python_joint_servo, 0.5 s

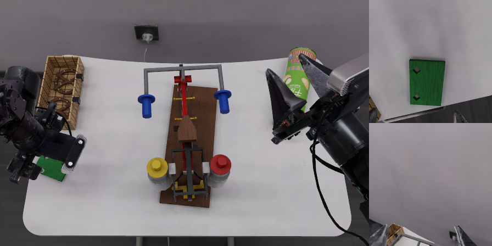R joints 23 49 31 22 -10 11, 307 -148 391, 85 53 6, 53 -82 -20, 62. L joints -1 99 56 -43 2 106, 292 289 82, 0 -4 -100, -95 31 -1, 67. Camera 2 0 866, 42 0 -91, 0 -100 0
right.servo_j([0.400, 0.856, 0.547, 0.391, -0.167, 0.192])
right.gripper.move(0.062)
left.servo_j([-0.024, 1.731, 0.980, -0.759, 0.032, 1.859])
left.gripper.move(0.067)

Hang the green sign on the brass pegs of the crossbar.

left.servo_j([0.004, 1.782, 0.934, -0.655, -0.008, 1.926])
left.gripper.move(0.068)
